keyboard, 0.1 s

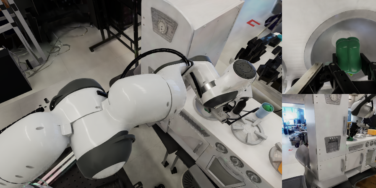R 332 709 462, 9 96 26, -68 -13 72, 42. Camera 987, 0 80 60, 100 0 0

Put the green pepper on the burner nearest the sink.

> r1 x41
